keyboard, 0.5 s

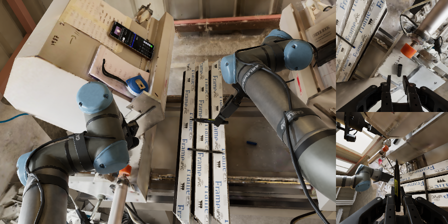R 67 706 513, -66 57 -49, 6 69 72, 15. L -239 717 462, -7 98 20, -87 3 -49, 31. Camera 1060, -10 78 62, 99 13 0

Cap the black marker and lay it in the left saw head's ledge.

R> d2 r2 w2 i1 j1 x15 L> a5 w1 e1 j1
